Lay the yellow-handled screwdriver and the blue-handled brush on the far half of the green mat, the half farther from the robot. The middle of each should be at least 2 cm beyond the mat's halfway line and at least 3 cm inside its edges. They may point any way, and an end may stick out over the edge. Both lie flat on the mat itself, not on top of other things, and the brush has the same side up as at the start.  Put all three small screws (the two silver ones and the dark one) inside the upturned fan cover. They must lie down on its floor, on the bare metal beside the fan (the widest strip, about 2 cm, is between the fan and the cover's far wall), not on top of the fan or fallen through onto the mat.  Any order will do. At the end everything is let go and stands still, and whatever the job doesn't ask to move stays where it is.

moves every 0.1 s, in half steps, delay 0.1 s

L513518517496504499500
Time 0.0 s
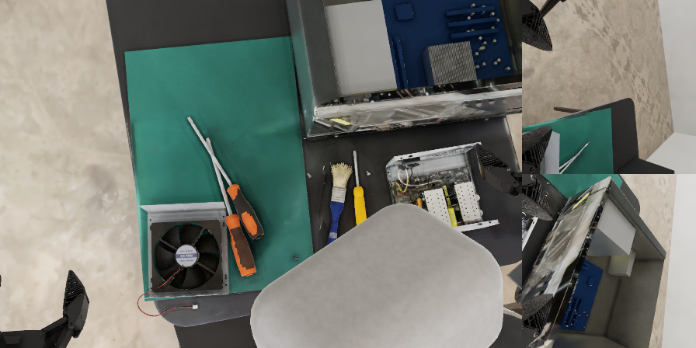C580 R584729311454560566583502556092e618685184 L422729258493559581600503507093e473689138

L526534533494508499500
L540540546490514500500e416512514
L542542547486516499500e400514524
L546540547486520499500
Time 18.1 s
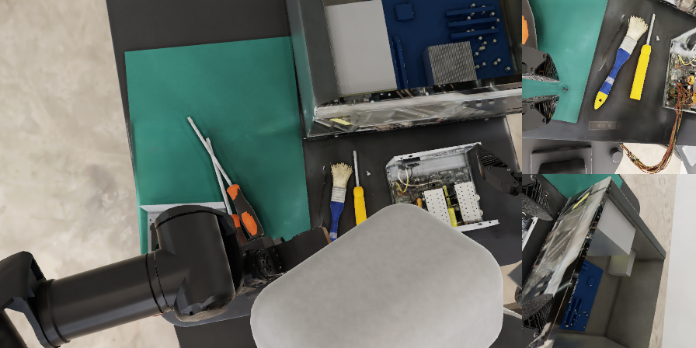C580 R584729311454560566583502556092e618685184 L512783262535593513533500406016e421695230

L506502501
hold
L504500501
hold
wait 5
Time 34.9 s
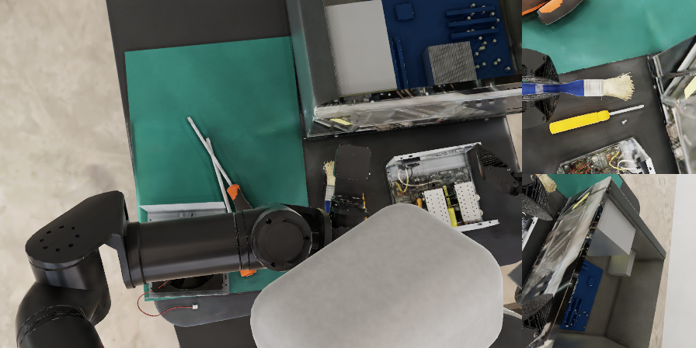C580 R584729311454560566583502556092e618685184 L527775277503598520599500487012e443697250

L442466528500490500490
L436480535500488500490
L438488537500488500490
L443498544500488500490e464456507
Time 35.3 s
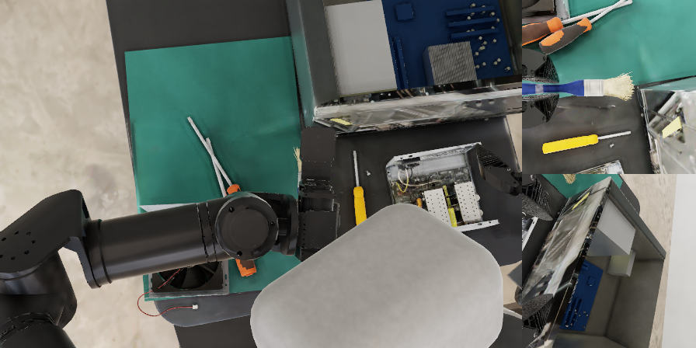C580 R584729311454560566583502556092e618685184 L515769282501598520600500494012e434691249

L446502551500488500490e469454512
L442508558502490502490
L446512557502490502490
L454514558502490500490
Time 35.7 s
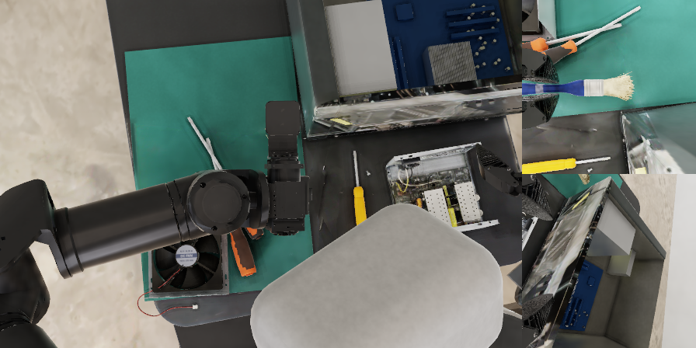C580 R584729311454560566583502556092e618685184 L505770291500598520600500501012e428685250

L458514561500492500490
L458516561500492500490
L461516566502492500490
L466520563502494500490
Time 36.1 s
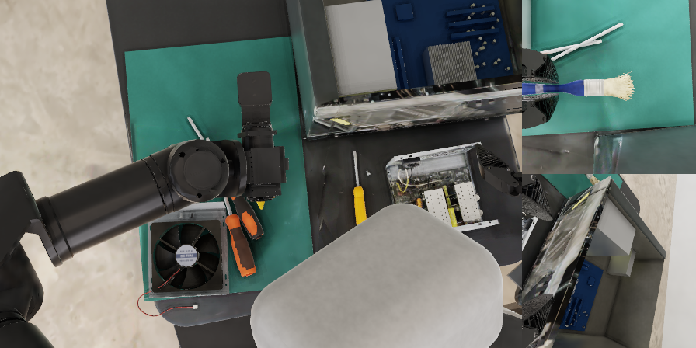C580 R584729311454560566583502556092e618685184 L497774302499598520600499506012e428682251

L468522563502494500490
L468524561
L468528561502496502490
L471532554
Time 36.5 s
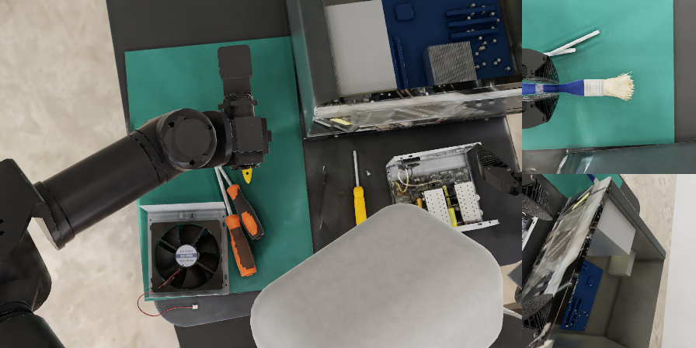C580 R584729311454560566583502556092e618685184 L491779314499598521600499509012e431681254

L477534545502496500490
L484532532e523516506
L490530520
L500528508
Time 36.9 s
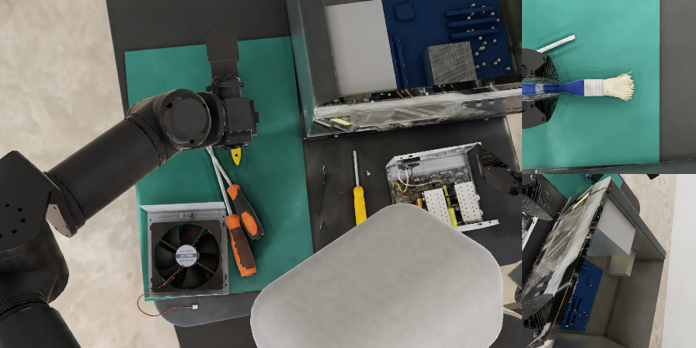C580 R584729311454560566583502556092e618685184 L486785322498598522599500511012e435683257

L501522506
L500514502500500500515
L502506500500500500515
L502502500500500500513
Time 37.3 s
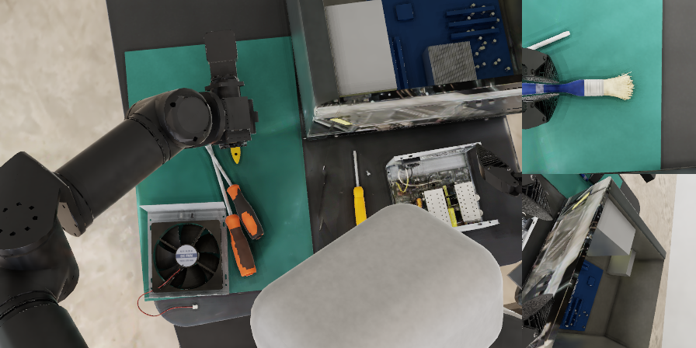C580 R584729311454560566583502556092e618685184 L486789323498598522599499511017e437684257

L502502500500500500505
hold
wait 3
L500482500
L500466500
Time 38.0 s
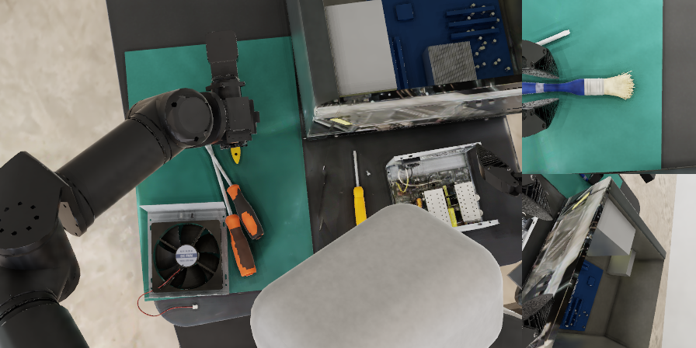C580 R584729311454560566583502556092e618685184 L486789323498598521599500511025e437684257

L501436504
L499418504
L501442506
L499478506e495502495
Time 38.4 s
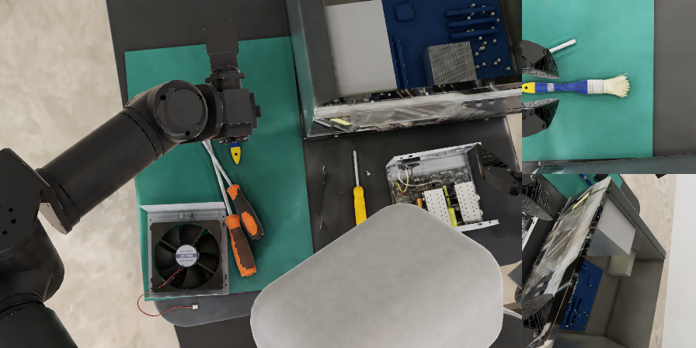C580 R584729311454560566583502556092e618685184 L486778323498598521599500512025e433681257

Le501510494
hold
L496498499
L494498499
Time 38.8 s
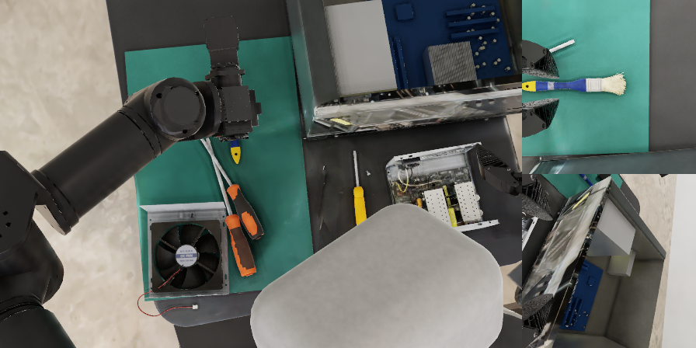C580 R584729311454560566583502556092e618685184 L487776323498598522599499511025e433681256

L498498500
hold
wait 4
L512476490
L524452482
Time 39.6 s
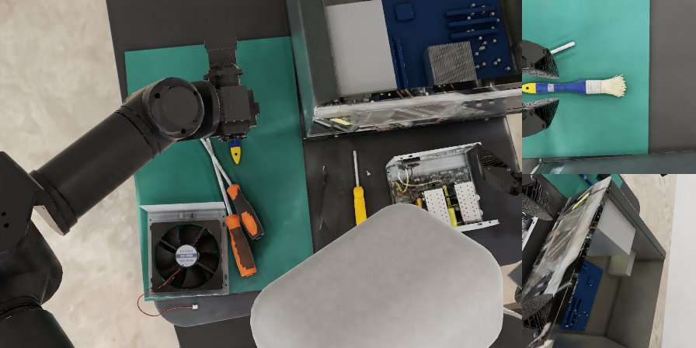C580 R584729311454560566583502556092e618685184 L486775323498598521599500511025e432681256

L541448475501502496500
L547460468503502494500
L553474459
L556482454501502496500
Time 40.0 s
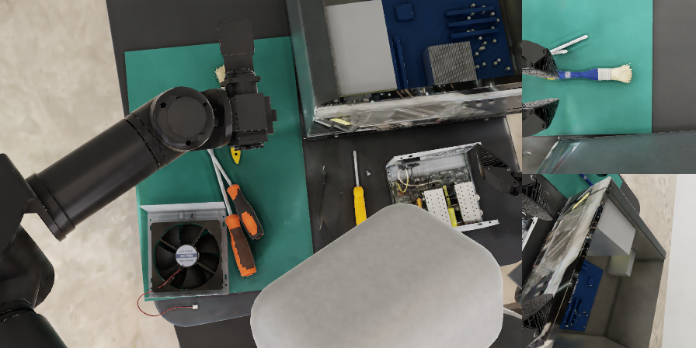C580 R584729311454560566583502556092e618685184 L494767317499597522599498511025e431681255

L560488454501502494500
L560490454501502494500
L560496452501504496505
L562498453501504496505
